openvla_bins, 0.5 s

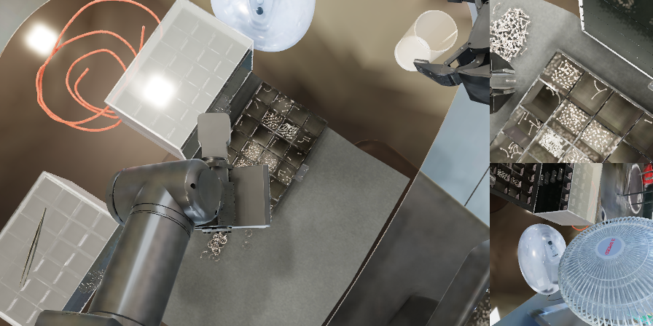R 252 -193 783, -74 -28 61, 42 -90 11, 105. L -40 81 948, 0 16 99, 100 -3 0, 13. Camera 976, 0 -16 -99

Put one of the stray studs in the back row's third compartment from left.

128 128 128 128 128 128 255 126 130 136 128 128 128 32
